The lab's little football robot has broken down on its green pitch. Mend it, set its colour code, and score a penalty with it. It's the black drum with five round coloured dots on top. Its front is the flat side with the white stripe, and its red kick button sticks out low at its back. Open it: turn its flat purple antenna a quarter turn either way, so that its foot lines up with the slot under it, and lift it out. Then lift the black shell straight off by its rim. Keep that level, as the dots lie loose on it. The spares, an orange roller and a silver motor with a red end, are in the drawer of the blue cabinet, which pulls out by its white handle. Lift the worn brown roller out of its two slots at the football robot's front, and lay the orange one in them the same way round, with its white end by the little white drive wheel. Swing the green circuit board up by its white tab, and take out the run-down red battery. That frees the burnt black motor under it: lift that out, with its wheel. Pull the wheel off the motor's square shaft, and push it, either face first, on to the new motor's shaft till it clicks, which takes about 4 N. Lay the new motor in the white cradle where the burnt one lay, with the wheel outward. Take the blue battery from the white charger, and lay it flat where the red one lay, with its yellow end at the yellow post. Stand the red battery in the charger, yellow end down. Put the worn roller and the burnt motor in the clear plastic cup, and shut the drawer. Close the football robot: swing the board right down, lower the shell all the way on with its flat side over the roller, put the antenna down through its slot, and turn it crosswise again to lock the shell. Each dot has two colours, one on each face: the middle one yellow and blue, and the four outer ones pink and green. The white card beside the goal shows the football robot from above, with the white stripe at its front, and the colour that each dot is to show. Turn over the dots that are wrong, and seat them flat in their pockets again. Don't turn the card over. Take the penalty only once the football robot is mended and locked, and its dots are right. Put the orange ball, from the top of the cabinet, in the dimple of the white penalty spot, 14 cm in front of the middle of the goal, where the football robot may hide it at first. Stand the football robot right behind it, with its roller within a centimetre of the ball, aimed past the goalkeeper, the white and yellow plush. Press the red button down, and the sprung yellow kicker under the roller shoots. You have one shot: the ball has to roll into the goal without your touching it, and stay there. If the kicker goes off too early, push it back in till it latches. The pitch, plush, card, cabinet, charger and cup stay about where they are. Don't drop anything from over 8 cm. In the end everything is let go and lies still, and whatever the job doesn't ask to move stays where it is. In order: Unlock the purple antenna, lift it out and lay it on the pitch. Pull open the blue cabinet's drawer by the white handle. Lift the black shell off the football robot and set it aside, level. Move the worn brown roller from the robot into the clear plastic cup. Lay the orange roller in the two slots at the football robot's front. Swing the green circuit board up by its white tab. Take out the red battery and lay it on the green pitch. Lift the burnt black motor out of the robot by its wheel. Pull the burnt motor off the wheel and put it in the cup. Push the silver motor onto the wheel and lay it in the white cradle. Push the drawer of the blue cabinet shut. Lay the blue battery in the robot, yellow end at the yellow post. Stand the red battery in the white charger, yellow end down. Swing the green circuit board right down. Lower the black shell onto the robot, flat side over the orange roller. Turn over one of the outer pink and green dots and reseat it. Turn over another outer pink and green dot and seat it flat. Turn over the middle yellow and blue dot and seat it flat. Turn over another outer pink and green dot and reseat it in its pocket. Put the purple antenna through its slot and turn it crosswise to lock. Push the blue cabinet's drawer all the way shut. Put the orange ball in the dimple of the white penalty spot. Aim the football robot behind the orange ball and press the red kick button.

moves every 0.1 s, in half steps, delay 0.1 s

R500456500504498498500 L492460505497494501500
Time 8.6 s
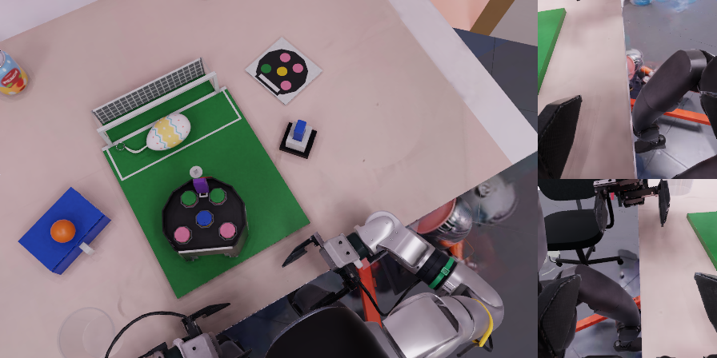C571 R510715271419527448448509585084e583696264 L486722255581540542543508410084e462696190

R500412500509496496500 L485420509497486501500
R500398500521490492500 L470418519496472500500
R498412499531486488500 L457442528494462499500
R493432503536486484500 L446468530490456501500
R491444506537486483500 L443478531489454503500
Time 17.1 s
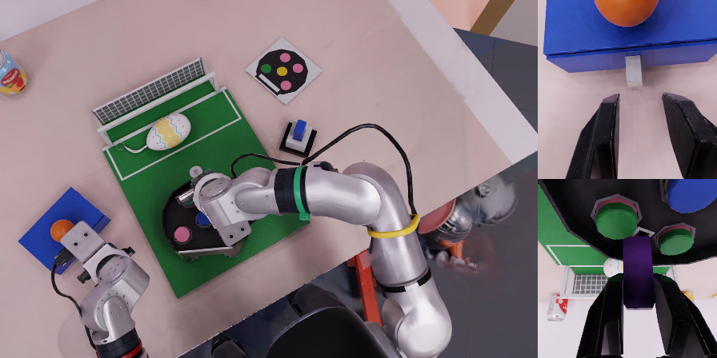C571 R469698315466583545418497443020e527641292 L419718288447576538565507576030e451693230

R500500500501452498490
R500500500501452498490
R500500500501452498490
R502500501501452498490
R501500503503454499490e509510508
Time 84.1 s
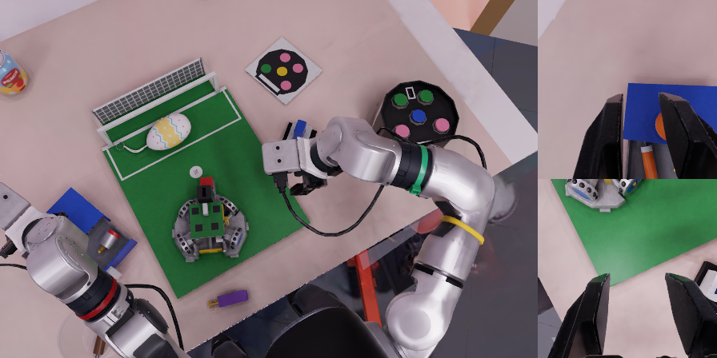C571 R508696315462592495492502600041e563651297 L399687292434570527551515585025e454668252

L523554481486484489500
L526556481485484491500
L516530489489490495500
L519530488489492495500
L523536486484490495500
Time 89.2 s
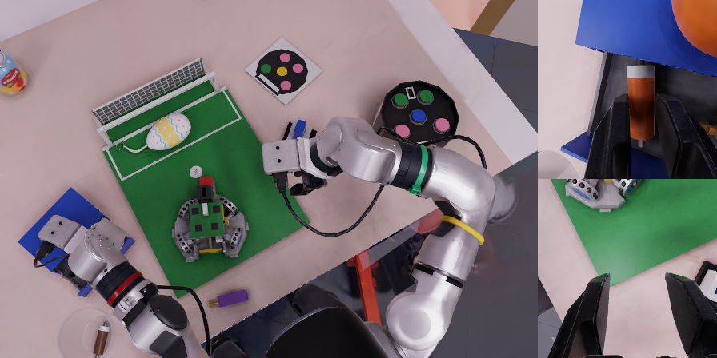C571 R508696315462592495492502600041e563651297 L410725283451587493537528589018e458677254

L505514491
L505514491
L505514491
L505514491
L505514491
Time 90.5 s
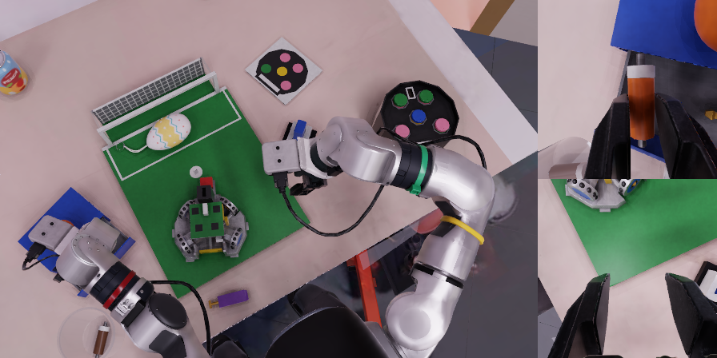C571 R508696315462592495492502600041e563651297 L410716281451587492537528589018e458675254

L427372516535500535490
L428368521535502538490
L433368525534506540490
L438368528534508540490
L449368530531514541490
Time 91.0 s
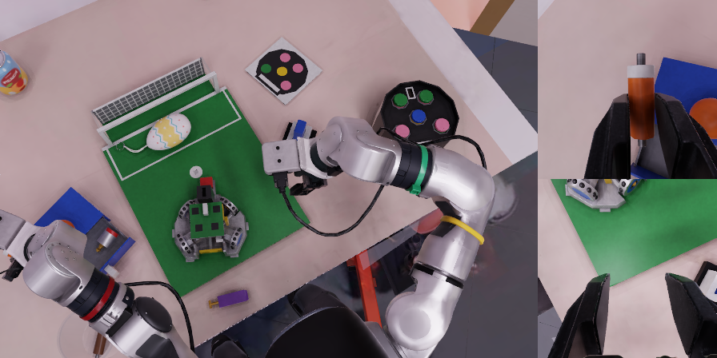C571 R508696315462592495492502600041e563651297 L395692283432573510532517593018e454669252

L455368531529516541490
L466374533524522541490
L474374535524524541490
L486382538520528540490
L496388540520530540490
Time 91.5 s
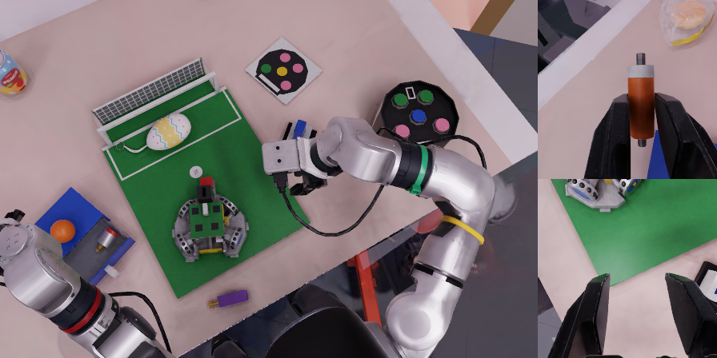C571 R508696315462592495492502600041e563651297 L386668288418549530540512591018e450664249

L508396540515532540490
L514402542514534539490
L523416542507534537490
L532422543506536536490
L540432541504538535490
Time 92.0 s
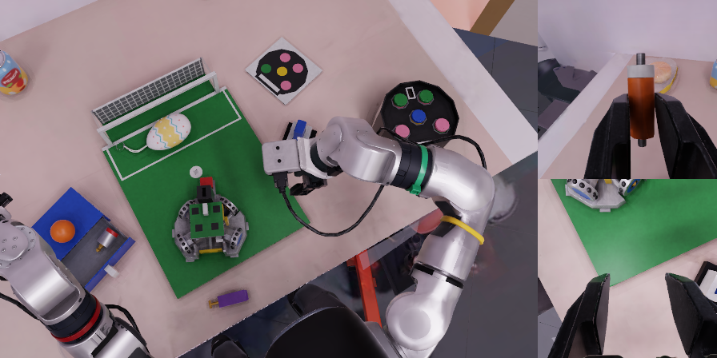C571 R508696315462592495492502600041e563651297 L388650296418524552557519580018e448663245

L546436540503538533490
L534454528504526521490
L519470514505514510490
L505482503505506503490
L503482499506502501490
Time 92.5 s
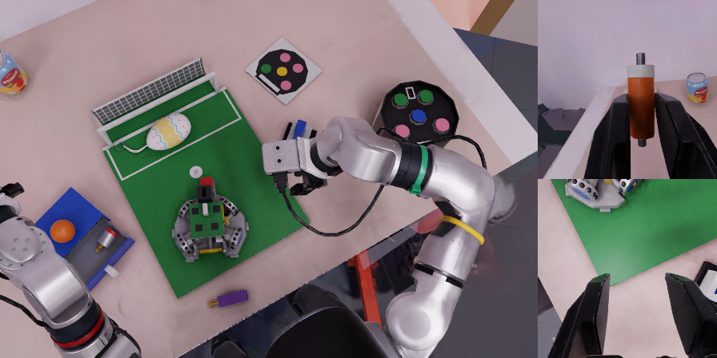C571 R508696315462592495492502600041e563651297 L394643303427513567567530567018e446663243

L501484498
L501484498506500501490
L501486498
L501490498
L502492501
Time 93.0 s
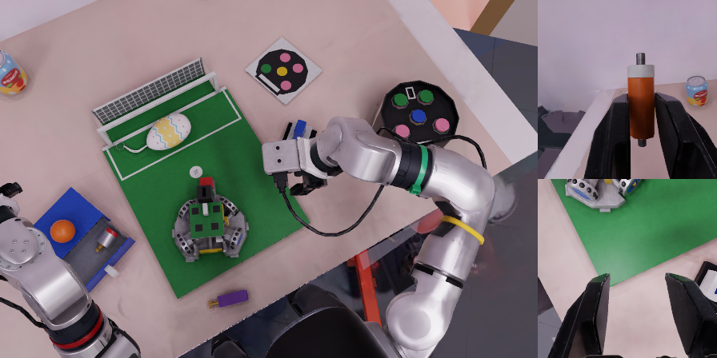C571 R508696315462592495492502600041e563651297 L394642303427511568568529568018e446663243

L502494501
hold
hold
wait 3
L519494512496514510490
L537486523493526519490
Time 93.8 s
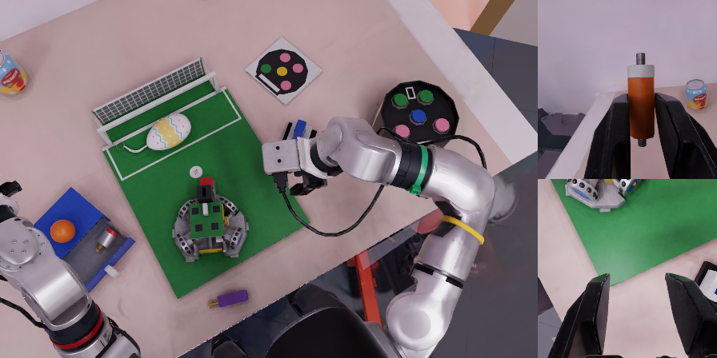C571 R508696315462592495492502600041e563651297 L394641303428510568568529567018e446663243

L557482533489536526490
L565484535488538528490
L570494536486540527490
L572500532484540526490
L572508528484540523490
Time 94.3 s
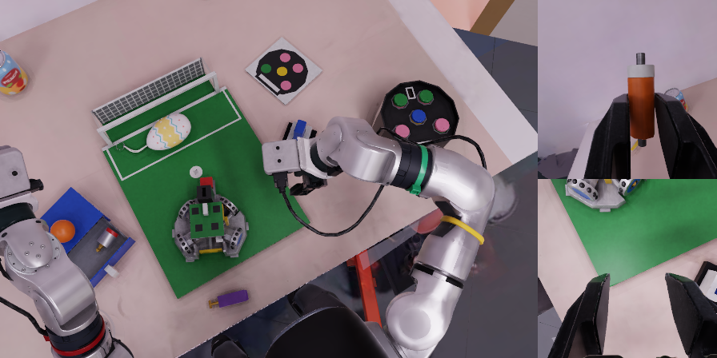C571 R508696315462592495492502600041e563651297 L406638309446505584576547546018e444664239

L574516525482540522490
L576528518480538521490
L576534514479538520490
L575542508479538520490
L572546505477538519490
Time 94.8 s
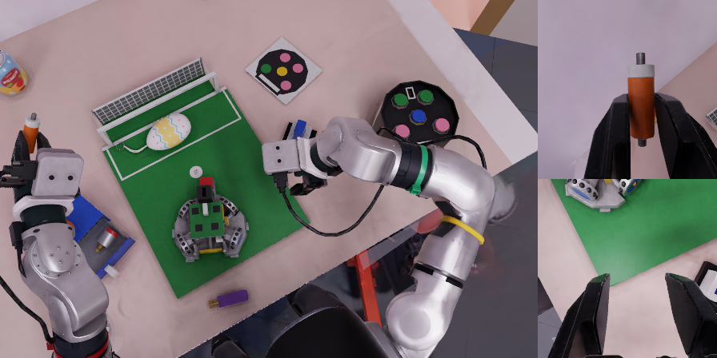C571 R508696315462592495492502600041e563651297 L422643314471511595576564516018e443666235

L548532502485524512490
L545532500486522510490
L549544497482526510490
L541540495485522509490
L543542491485522509490
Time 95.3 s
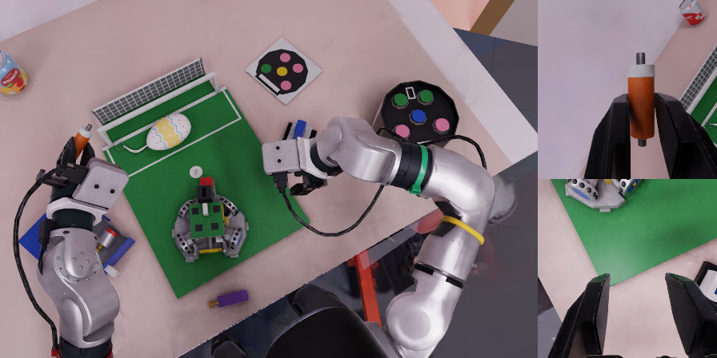C571 R508696315462592495492502600041e563651297 L435652315490522597569572491018e442667232

L547548489482524510490
L540544489483522508490
L541546487483522508490
L542554481480524509490
L537548483483520508490
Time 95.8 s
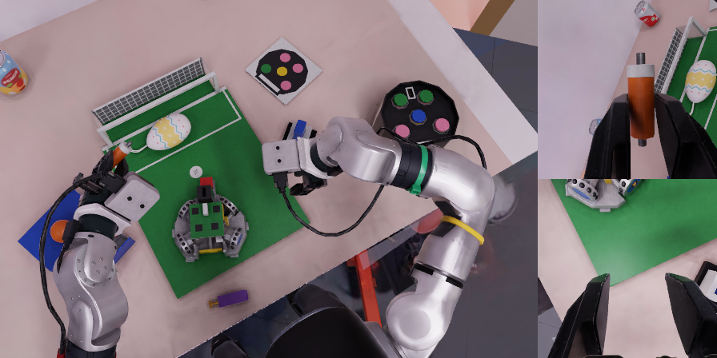C571 R508696315462592495492502600041e563651297 L445663313505534594560574470018e441669229

L537550478483522508490
L538556476481522507490
L534554476481520507490
L533552473481520507490
L531558469480520509490
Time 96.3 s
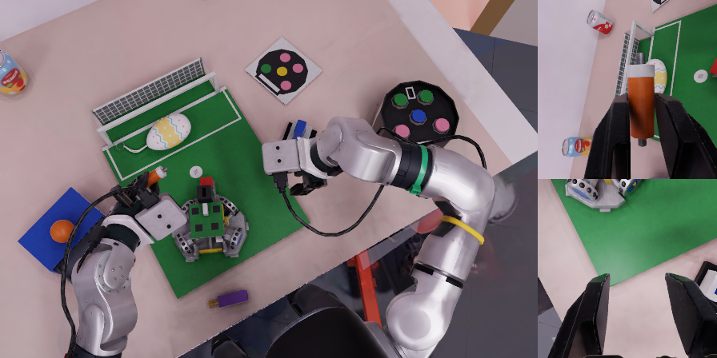C571 R508696315462592495492502600041e563651297 L455675309519548586548572449018e441671226

L529558468481520507490
L530558467481520507490
L529560464480520509490
L526562465480520509490
L528564463479520508490
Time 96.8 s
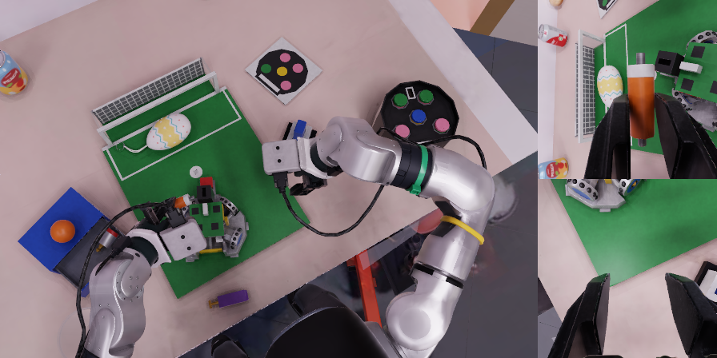C571 R508696315462592495492502600041e563651297 L463689302529561573533566432018e441673223

L526564462479520508490
L525560464481518507490
L513542475487512506490
L510534480488508504490
L509530482491508504490
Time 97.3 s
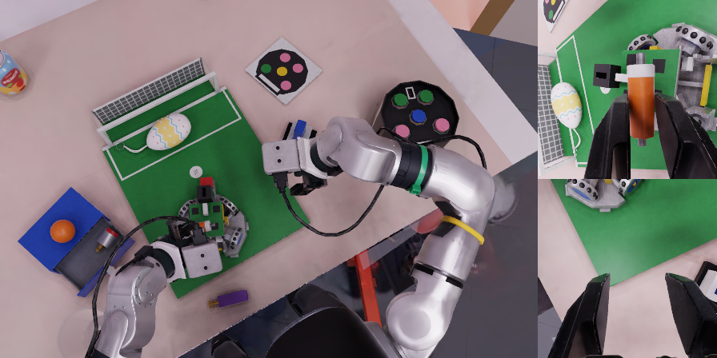C571 R508696315462592495492502600041e563651297 L469701295535572560519557420018e441674222

L510530483491508504490
L509526485492506502490
L507520488493504500490
L505518489493504500490
L504516490494504501490
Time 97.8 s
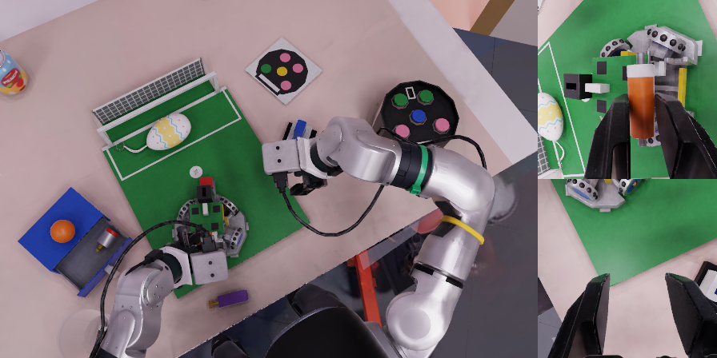C571 R508696315462592495492502600041e563651297 L471706292536576553513553416018e441675222

L502514492494502501490
L502514492496502500490
L502514492496502500490
L501508494
L498504496
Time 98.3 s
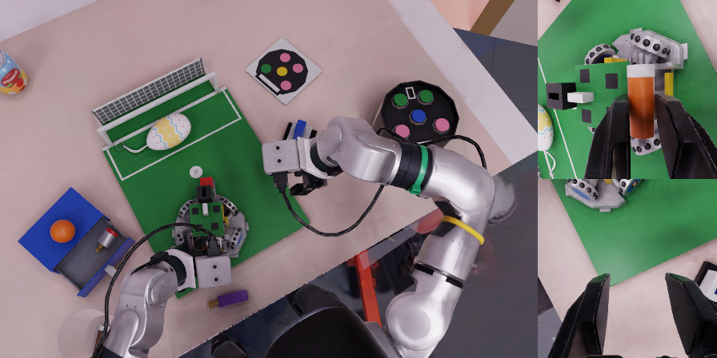C571 R508696315462592495492502600041e563651297 L473709290537578550509550414018e441676222

hold
L496502500
L496500500
L496500500
L496498500
L497498501
hold
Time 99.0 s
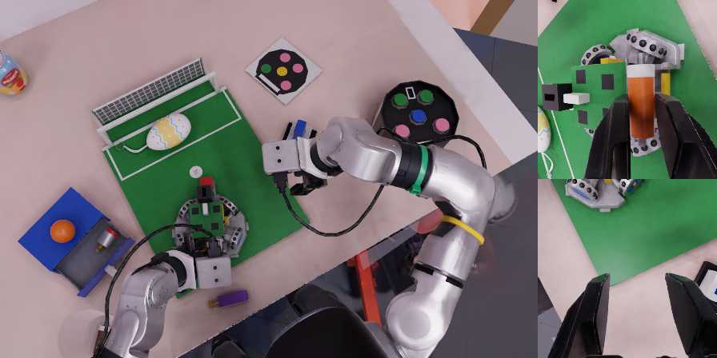C571 R508696315462592495492502600041e563651297 L473709290537579549509550414018e441676221

hold
hold
hold
L497508501
L497514501499500502490
L497516501
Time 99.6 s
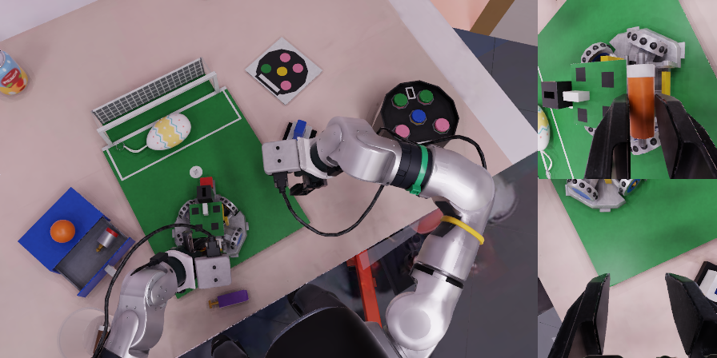C571 R508696315462592495492502600041e563651297 L472710290537579549510550414018e441677221

L500512500
L500512500502502501490
L502514501
L502516501
L502510501
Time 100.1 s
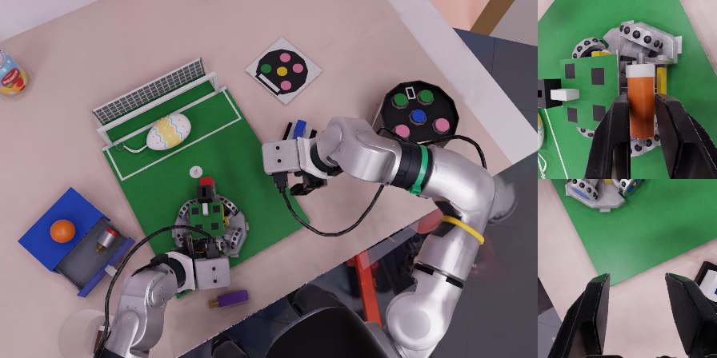C571 R508696315462592495492502600041e563651297 L472713289537579549509550414018e442677221

L502504501
hold
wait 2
L503502502
L506502501503504499490
L504500500
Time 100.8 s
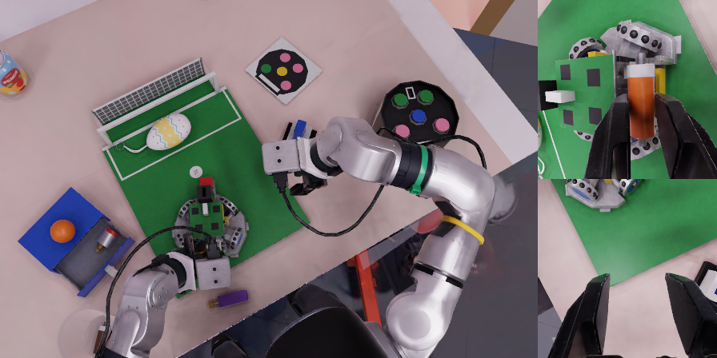C571 R508696315462592495492502600041e563651297 L472714290537579549508550414018e442678221

hold
L500506500
L499512502
L500516500
L500516500
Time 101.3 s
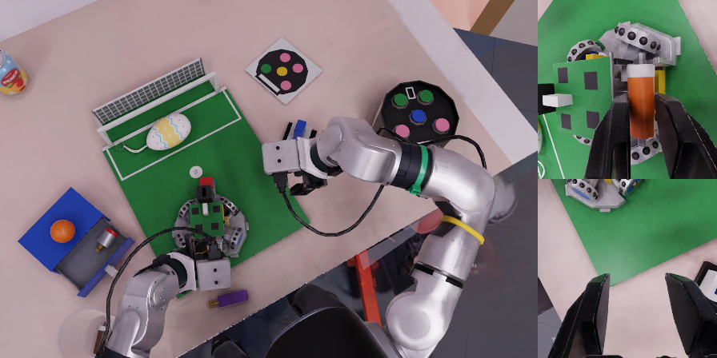C571 R508696315462592495492502600041e563651297 L473715290538578550507551414018e442679221

L500516500
L500516500
L500510500
L500504500
hold
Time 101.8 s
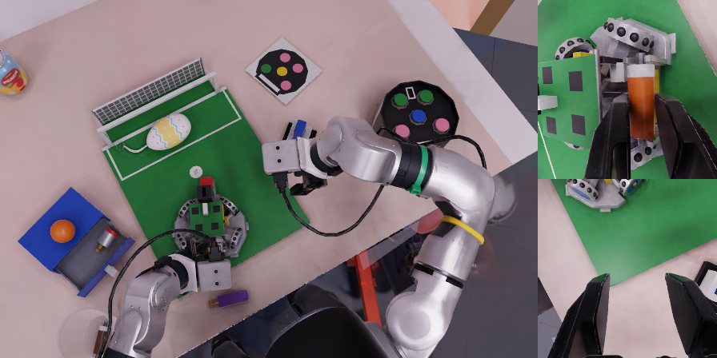C571 R508696315462592495492502600041e563651297 L472718289538578550507551414018e442680221

hold
L502502501500500500514
L502502501500500500508
L500502500500500500506
hold
hold
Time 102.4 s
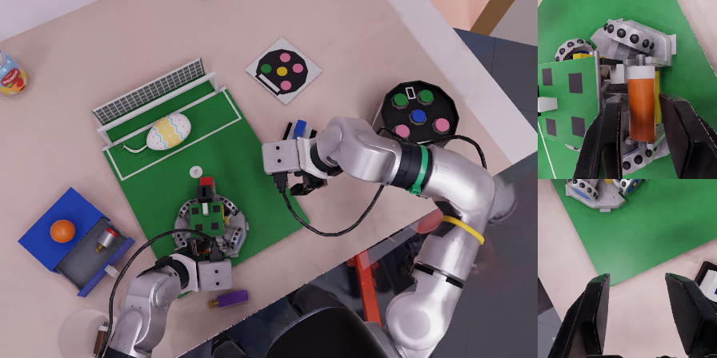C571 R508696315462592495492502600041e563651297 L473718290538578550507551414025e442680220

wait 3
L490478486501498498500
L479458473
L484440476508492486500
L497436489517490473500
L505442503520484463500
L507446511523482463500
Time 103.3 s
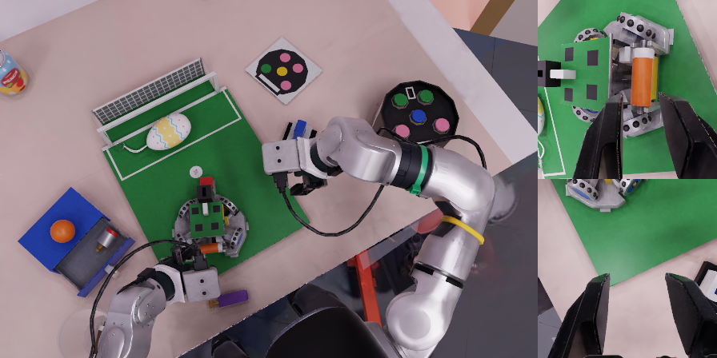C571 R508696315462592495492502600041e563651297 L469710286540573555517553417025e441676214

L508450514522480464500
L505452515522480464500
L505456515519478465500
L503460514518476464500
L503466514515476465500
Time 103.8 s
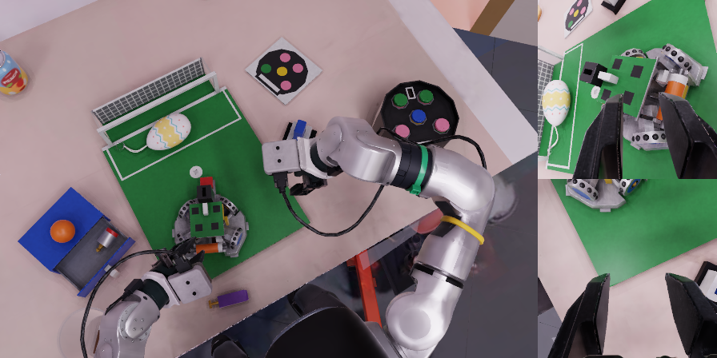C571 R508696315462592495492502600041e563651297 L469702288546552572545556430025e442677208

L503470514515474465500
L503474514512472465500
L504478512509472466500
L503480514507470466500
L503484514505470465500
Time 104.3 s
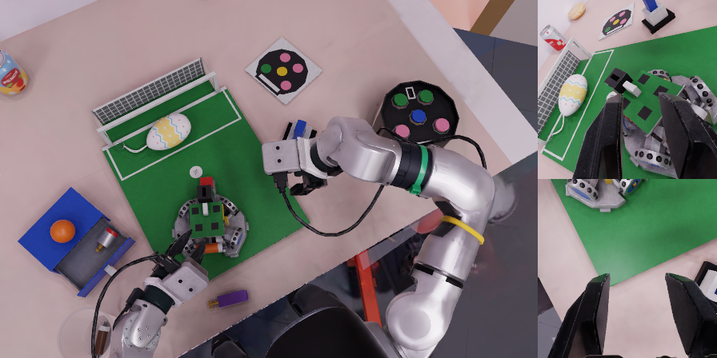C571 R508696315462592495492502600041e563651297 L469697291540534585571547448025e444680205

L504488512502468466500
L504490512499468467500
L505494510496468469500
L504498509493468470500
L505502510489468472500
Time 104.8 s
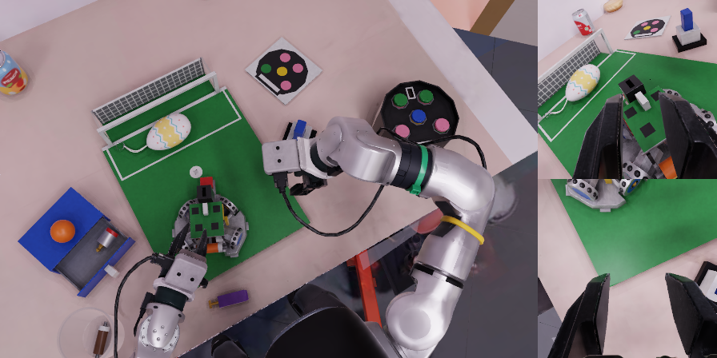C571 R508696315462592495492502600041e563651297 L469694294524525594591528469025e446685207

L504504512486470473500
L507512511480470476500
L505518510477470476500
L508532510473472479500
L507540507473474483500
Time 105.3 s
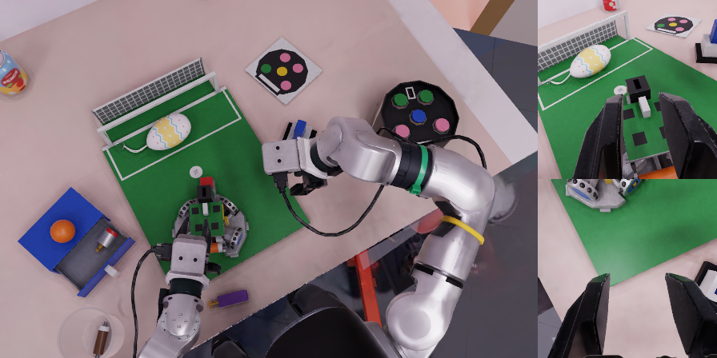C571 R508696315462592495492502600041e563651297 L469695298506532595599508491025e447690215

L504536505477482488500
L506534501479488492500
L503528502484492495500
L507526504486494496500
L505522503488494497500
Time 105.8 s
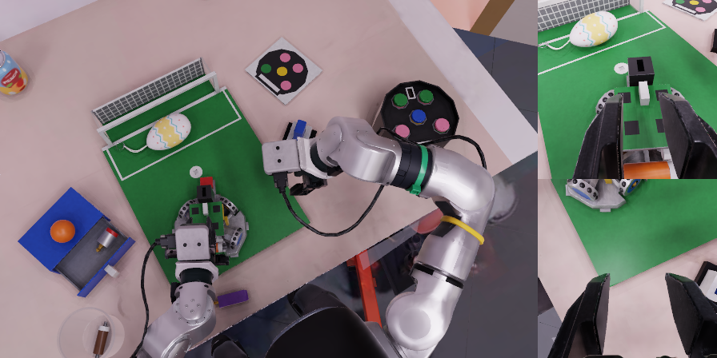C571 R508696315462592495492502600041e563651297 L469701300496545589600499504025e450694223

L510520504489496495500
L510520504490496496500
L508518502490496496500
L508510502494498499500
L507506500
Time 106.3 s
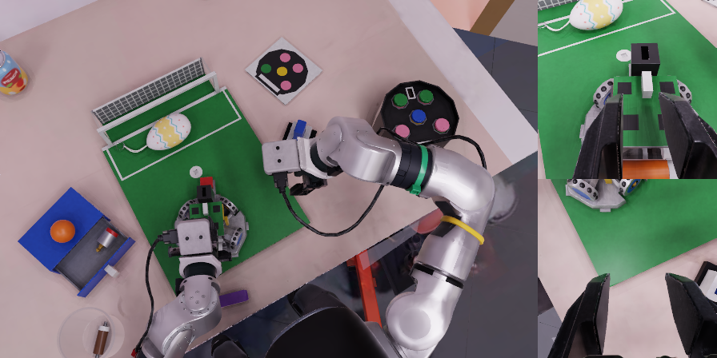C571 R508696315462592495492502600041e563651297 L469704300493551586599497510025e451695226

L507502500
L509500501
L509502501
L509502501
L504500500
